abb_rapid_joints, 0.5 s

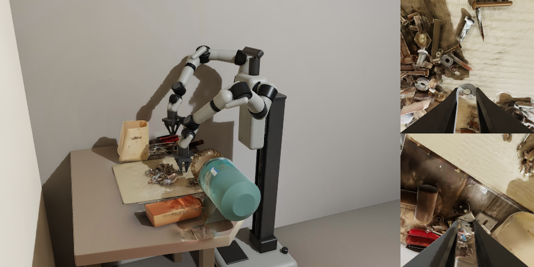R joints -98 28 -106 -88 24 11 -52, 426 -92 132, 0 1 -100, 88 48 0, 21. L joints 51 161 62 -111 64 33 -42, 450 175 28, -1 0 -100, -100 -3 1, 23. Camera 918 1698 806, -32 -88 -34, -94 34 0
T_ROB_R: MoveAbsJ [-98.0,27.9,-106.3,-87.6,23.8,11.3,-52.1], vmax, fine, tool0;
T_ROB_R: g_MoveTo 20.8;
T_ROB_L: MoveAbsJ [51.3,161.3,62.0,-111.4,64.0,32.8,-42.0], vmax, fine, tool0;
T_ROB_L: g_MoveTo 22.5;

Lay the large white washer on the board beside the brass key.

T_ROB_R: g_MoveTo 21.4;
T_ROB_L: MoveAbsJ [48.8,159.8,62.3,-113.7,64.1,33.4,-42.0], vmax, fine, tool0;
T_ROB_L: g_MoveTo 12.2;
